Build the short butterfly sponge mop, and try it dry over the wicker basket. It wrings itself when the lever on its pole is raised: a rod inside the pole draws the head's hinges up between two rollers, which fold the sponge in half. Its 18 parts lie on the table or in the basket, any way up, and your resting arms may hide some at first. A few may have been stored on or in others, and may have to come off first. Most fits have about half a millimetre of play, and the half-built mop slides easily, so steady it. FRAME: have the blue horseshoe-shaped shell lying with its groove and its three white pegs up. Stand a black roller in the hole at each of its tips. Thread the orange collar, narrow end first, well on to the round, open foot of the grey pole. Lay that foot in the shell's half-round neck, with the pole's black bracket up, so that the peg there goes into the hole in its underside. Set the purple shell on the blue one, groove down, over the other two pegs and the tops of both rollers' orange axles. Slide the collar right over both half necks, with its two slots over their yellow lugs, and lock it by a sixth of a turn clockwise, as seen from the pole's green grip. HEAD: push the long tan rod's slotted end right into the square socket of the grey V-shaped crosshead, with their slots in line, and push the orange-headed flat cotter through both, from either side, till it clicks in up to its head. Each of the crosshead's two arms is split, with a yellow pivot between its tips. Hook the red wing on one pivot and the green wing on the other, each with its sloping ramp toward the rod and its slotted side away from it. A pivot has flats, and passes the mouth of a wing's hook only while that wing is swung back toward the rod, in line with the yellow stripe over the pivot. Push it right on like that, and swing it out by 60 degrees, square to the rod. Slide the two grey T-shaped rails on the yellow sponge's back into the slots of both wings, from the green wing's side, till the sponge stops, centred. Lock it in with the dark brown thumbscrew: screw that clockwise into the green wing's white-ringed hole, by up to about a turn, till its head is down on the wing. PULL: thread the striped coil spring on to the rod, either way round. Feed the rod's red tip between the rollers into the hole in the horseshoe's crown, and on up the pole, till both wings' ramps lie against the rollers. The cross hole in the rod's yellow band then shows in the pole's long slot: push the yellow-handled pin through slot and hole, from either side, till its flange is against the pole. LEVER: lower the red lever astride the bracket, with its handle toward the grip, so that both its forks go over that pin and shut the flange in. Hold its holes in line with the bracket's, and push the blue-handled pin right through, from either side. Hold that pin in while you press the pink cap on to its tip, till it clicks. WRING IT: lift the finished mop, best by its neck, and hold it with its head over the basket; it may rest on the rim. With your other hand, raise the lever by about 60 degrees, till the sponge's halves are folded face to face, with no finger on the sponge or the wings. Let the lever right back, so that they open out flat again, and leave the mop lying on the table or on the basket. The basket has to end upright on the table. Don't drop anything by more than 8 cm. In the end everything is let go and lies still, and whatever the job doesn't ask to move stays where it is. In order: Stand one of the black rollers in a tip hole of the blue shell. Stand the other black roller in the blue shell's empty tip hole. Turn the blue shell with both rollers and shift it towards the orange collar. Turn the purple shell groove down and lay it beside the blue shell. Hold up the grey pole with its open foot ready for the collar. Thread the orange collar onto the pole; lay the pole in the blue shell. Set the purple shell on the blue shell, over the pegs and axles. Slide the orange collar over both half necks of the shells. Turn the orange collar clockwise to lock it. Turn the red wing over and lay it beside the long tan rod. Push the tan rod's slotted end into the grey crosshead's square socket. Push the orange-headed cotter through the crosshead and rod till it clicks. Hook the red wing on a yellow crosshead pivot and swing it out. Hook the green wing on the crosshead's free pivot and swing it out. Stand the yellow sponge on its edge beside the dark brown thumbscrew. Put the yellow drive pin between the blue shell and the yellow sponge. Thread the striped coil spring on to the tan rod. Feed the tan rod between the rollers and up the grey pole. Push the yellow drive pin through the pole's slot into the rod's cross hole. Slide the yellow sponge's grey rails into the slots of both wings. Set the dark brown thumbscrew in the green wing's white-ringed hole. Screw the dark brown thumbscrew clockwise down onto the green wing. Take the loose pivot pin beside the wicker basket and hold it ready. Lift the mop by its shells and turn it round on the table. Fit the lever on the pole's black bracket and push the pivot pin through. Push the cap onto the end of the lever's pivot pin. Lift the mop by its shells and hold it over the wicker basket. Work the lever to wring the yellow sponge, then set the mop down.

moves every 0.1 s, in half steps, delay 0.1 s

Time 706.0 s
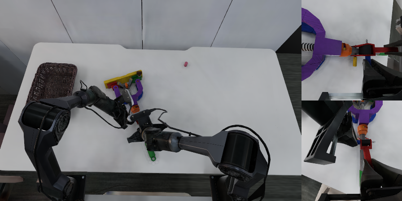C566 R498708306482591538591502540020 L483711316560579484535457417013

R502500501500502500517
R517502508501506496500
R517502508501506496500
R517502508501506496500
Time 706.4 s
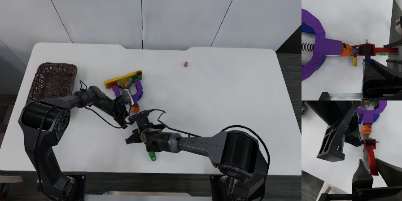C566 R496708305479591537591504542037 L483711316560578484535457417013

R517502508501506496500
R517502508501506496500
R514502505501504496500
R511502503
R509502502
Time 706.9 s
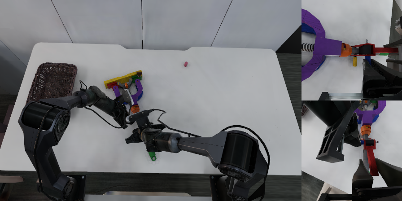C566 R496707305479590538591504541037 L483711316560578484535457417013

R506502500
R504500501
hold
hold
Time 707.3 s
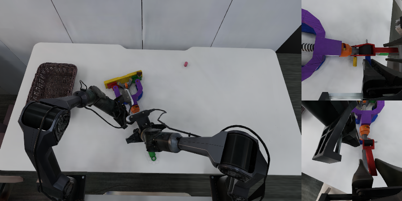C566 R497707306481591538591503540037 L483711316560578484535457417013

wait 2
R508478490
R516454483500502498500
R529424501507492496500
R534406520513480495500
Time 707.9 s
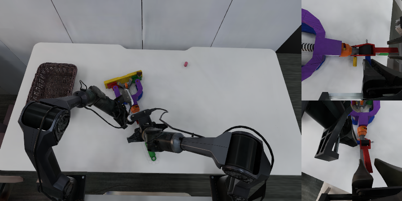C566 R499703306482590539592501540037 L483711316560578484535457417013

R542402551522466488500
R548404574528458482500
R555418593532450471500
R554424604536446464500
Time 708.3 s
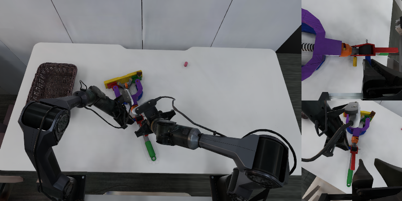C566 R508687316481586547581486557037 L483711316560578484535457417013

R556442614535442452500
R557456616533440444500
R559472617527442437500
R557486616522442434500
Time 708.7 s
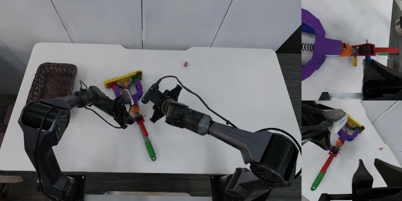C566 R518679336490582557551455573037 L483711316560578484535457417013

R556492614519444431500
R556492612517444430500
R554490612513444429500
R554490612511444429500
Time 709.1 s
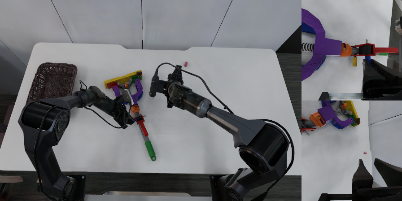C566 R528679355504578562506438578037 L483711316560578484535457417013

R556494612508446428500
R555496610506446426500
R553514608499448426500
R552532604495448425500
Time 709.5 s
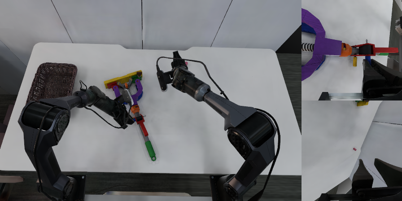C566 R536679371514574566463442573037 L483711316560578484535457417013

R548558597488452429500
R546576591484454432500
R537594581483460440500
R533604572482464445500
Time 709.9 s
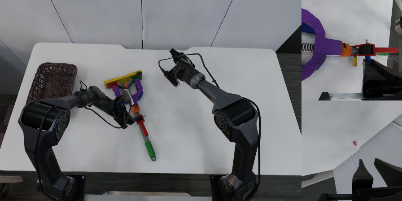C566 R544690387525572565427470561037 L483711316560578484535457417013

R527610563481470451500
R526610559480472456500
R516570537488480470500
R507528519496488485500
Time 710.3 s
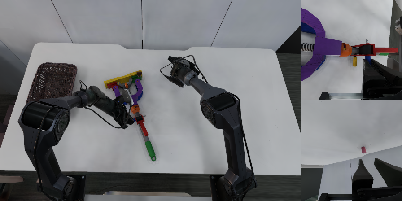C566 R549711396534571561413498550037 L483711316560578484535457417013

R501496510501496496500
R494484510
R494486508
R495492505
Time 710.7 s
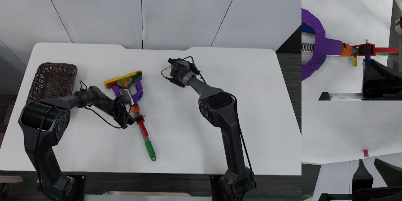C566 R550713398535571561412503548037 L483711316560578484535457417013

R497494503
R496496501
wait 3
R499516513500486502500
R502528524501476504500
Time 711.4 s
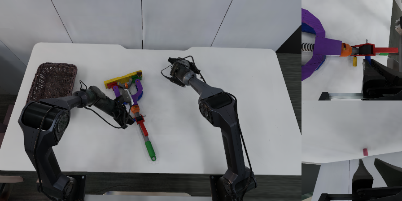C566 R549713398535570562412503547037 L483711316560578484535457417013

R503534526501472504500
R509538527500478502500
R507536521500486500500
R506532517500490498500
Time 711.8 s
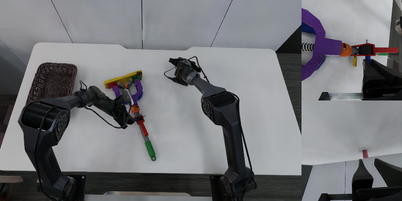C566 R551716402527571565407501538037 L483711316560578484535457417013

R500520515502492500500
R498512517502494500500
R501510518
R503514518
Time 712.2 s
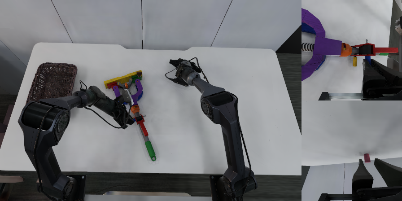C566 R551720404526571566406502535037 L483711316560578484535457417013

R504518515
R505518511
R504512507
R501508506
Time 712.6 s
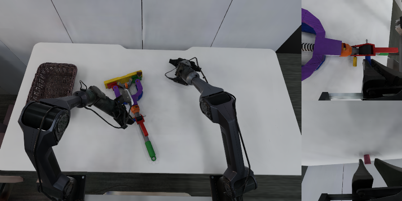C566 R551721406526570566406503535037 L483711316560578484535457417013

R499506504
R499506504
R500506502
R499506502
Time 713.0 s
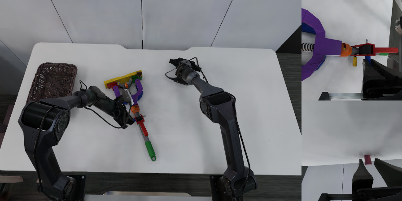C566 R551722406526570566406502534037 L483711316560578484535457417013

hold
hold
R500500500500500502463
R500498500500500502463
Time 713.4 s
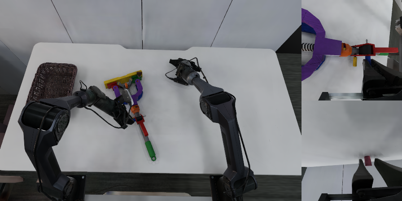C566 R551722406525571566406502534030 L483711316560578484535457417013

R500498500500500500478
R500498498500500500485
R500498498500500500485
R500498500500500500485
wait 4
R501474498
R501448498
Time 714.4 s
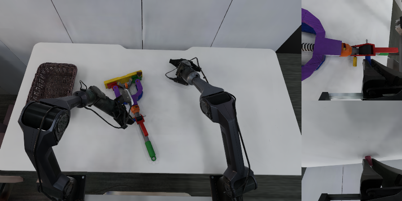C566 R551722406525571566406501534016 L483711316560578484535457417013

R502408500500502502490
R504382499503506505490
R505366497504508507490
R505358495504510509490
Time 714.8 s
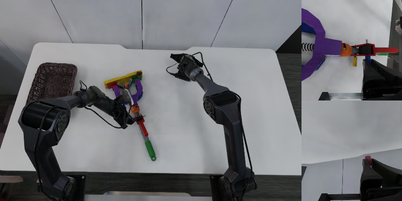C566 R551709406523571567406498534016 L483711316560578484535457417013

R485382465505504519490
R465408437507498527490
R441446408508492539490
R422470396511488549490
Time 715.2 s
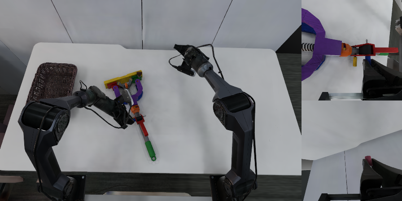C566 R550690400517571568408487537016 L483711315560578484535457417013

R414484390510490562490
R414488390508494572490
R414488390505480569490
R414490390504466563490
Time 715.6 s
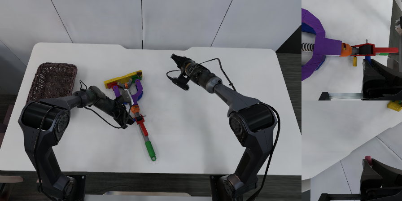C566 R538687380491570571416456533016 L483711315560578484535457417013

R413490388493472562490
R417490387478486568490
R421496384464492569490
R422500382458488569490
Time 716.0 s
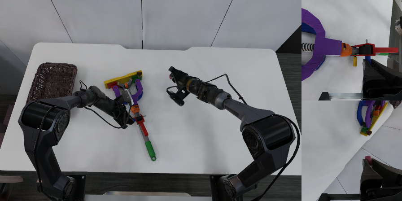C566 R526687362459564565434430527016 L483711315560578484535457417013

R420522382449484565490
R425538387441482559490
R435568399436484547490
R446594411431486536490
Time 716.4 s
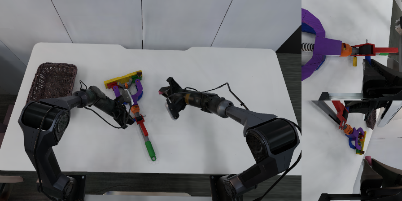C566 R514690344432560543458421544016 L483711315560578484535457417013

R453610421430490526490
R459612428431490522490
R454578444452492514490
R450540459473494509490
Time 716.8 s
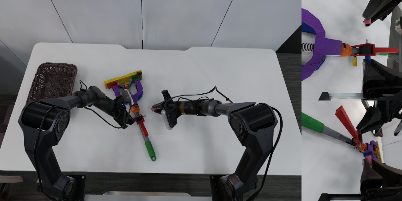C566 R508708332422561517466437570016 L483711315560578484535457417013

R462512481489498507490
R475502490495500505490
R487500499
R489500499
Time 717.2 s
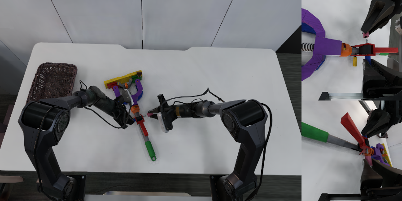C566 R503712328421560512467441574016 L483711315560578484535457417013

R491500498
R491500498
R493500498
R496500499
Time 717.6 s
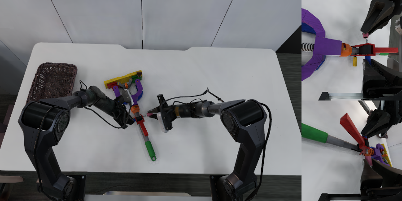C566 R503712328421560512467441574016 L483711315560578484535457417013

hold
hold
hold
hold
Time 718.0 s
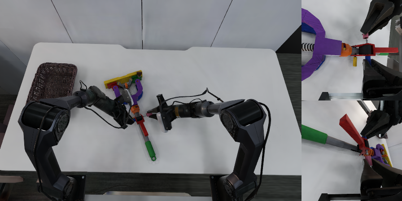C566 R502712328420559511467442574016 L483711315560578484535457417013

R500500498
R499498496500498500490
R497498497
R497496497500496500490
R497496495
R494498493
R494498493
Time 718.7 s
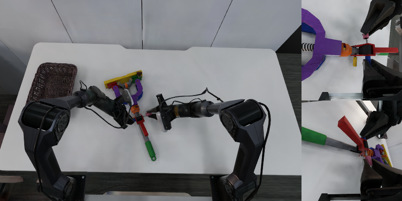C566 R502711328420559511468442575016 L483711315560578484535457417013

R492498494
R495498495
R495500495
hold
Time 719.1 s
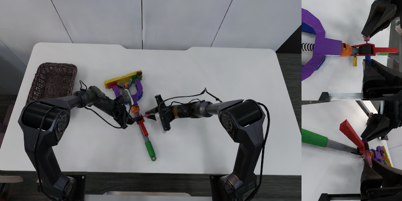C566 R500711327420559510467442574016 L483711315560578484535457417013

hold
hold
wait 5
R498498499500500500490 L502498501
R495498497500498502490 L505498503500500498490
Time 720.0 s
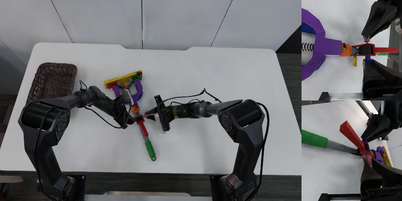C566 R500711327420559509467442574016 L483711315560578484535457417013

R492496494 L505496503
R490494492 L507494504501498498490
R487494489499496504490 L510494506
R484494487499496504490 L510492508501496496490
R484492486499496504490 L512492507501496496490
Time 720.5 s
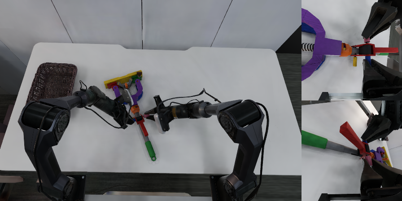C566 R499711327420559510466442574016 L483711315560578484535456417013

R481490484500494506490 L513490509500496494490
R484492486500494506490 L513492509501496496490
R489492488499494504490 L511492510
R492494492499496504490 L508494506
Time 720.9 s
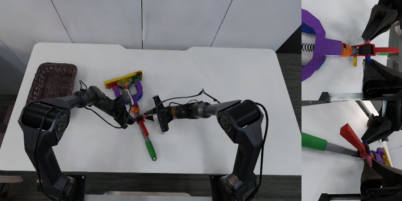C566 R498711326419558510466441574016 L484711315560578484535456417013

R495498497499500502490 L503498503502500500490
R498500500498500500490 L500500500500502500490
R500502502500502500490 L498502499
hold
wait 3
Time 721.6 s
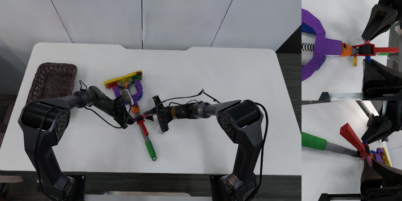C566 R498711326419558510466441573016 L484711315560578484535456417013

hold
hold
R502502501 L500502498500502502490
R505502503 L498502499
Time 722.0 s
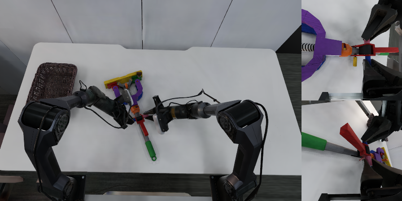C566 R498711326419558510467441574016 L483711315560578484535456417013

R505504505498502499490 L497502497
R505504505 L495504497500504502490
R505504503 L495504497
R505504503 L497502497
R503504503 L497502497
R503502503 L497502497
R505502503 L497502497
R503502503 L497502497
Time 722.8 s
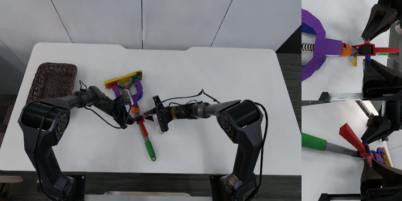C566 R498711326419558510467442574016 L483711315560578484534457417013

R503502503
R503502503
R503502503
R503502505
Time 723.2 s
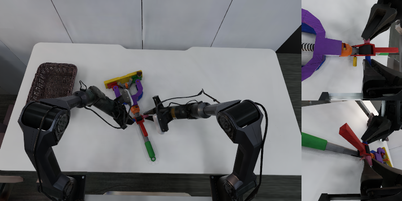C566 R498711326420559509467442574016 L483711315560578484534457416013

R503502503
R503502503
R503502503
R503502503
R503502503
R503502503
R503500503
R503500503 L500500500498500500517
R503502503 L500500500498500500517
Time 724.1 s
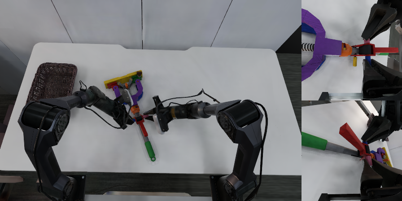C566 R498711326419558509466442574016 L483711315560578484534457416015

L500500500498500500512
R495500495 L506498507
R492498494 L506496509500494498500
R492498494 L506496509
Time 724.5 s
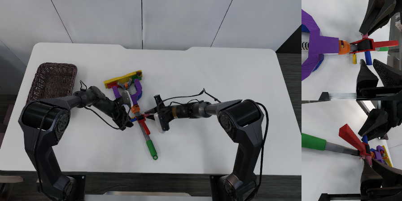C566 R499712327420559511467442575016 L482712314558579481532457416029

R495500495 L506496509
R495500495 L504496507
R497500497 L504498507
R497500497 L501498506
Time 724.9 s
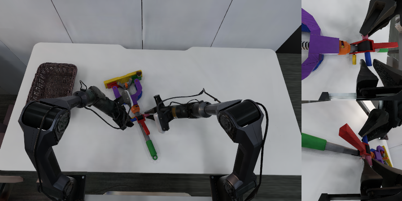C566 R499712327420559511467442574016 L482712314559579482533456417029

L501498504
hold
hold
R500498498500500500516
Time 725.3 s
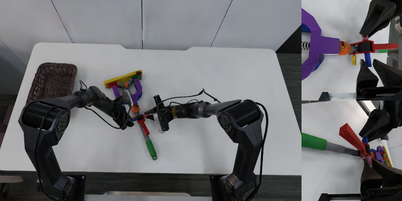C566 R499712327420559510467442574016 L483712314559579482533456417029

R500498498500500500516
R500500498500500500512
hold
hold
